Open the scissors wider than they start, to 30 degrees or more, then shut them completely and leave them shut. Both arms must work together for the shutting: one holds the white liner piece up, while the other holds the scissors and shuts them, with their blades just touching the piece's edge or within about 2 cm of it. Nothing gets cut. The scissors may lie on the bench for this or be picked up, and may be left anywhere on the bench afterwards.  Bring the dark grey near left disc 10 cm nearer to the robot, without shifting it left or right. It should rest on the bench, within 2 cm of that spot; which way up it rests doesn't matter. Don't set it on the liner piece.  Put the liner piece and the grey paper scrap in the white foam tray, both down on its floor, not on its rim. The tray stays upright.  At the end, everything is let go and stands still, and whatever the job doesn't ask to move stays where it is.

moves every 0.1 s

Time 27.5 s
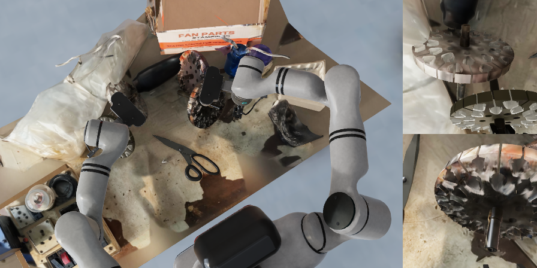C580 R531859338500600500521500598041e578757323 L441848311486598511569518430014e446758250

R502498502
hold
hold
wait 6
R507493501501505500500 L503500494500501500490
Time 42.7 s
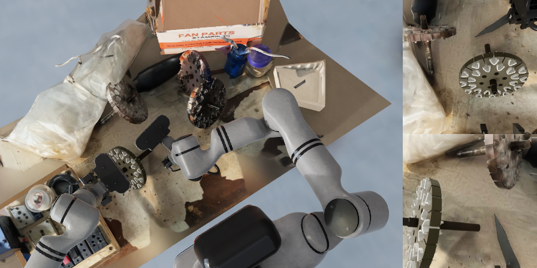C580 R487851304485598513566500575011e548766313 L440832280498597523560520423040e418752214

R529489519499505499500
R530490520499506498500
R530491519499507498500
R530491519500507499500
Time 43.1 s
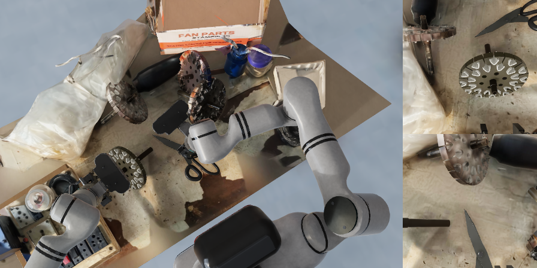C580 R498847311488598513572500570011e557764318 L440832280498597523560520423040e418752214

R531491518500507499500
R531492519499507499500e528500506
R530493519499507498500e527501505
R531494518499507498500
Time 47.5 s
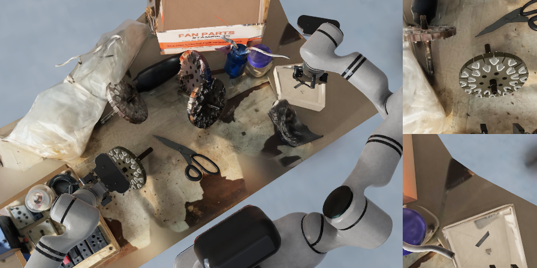C580 R577840351510599502598490481024e607756315 L440832280498597523560520423040e418752214

hold
hold
hold
hold
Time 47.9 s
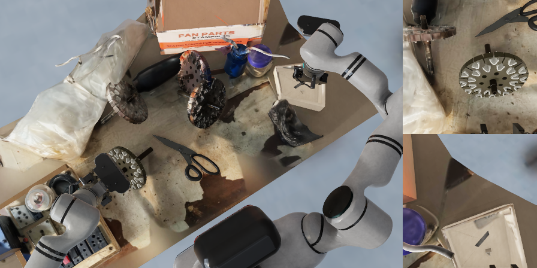C580 R577840351511599502598490481024e607756315 L440832280498597523560520423040e418752214

hold
hold
hold
hold
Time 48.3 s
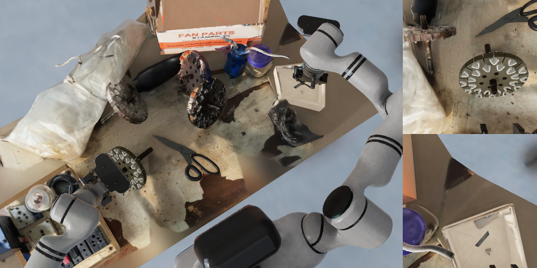C580 R577840351511599502598490481024e607756315 L440832280498597523560520423040e418752214

hold
hold
hold
hold
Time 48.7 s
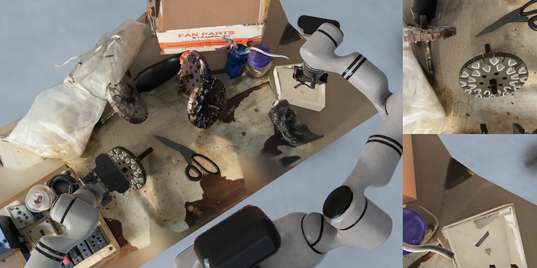C580 R577840351511599502598490481024e607756315 L440832280498597523560520423040e418752214

done
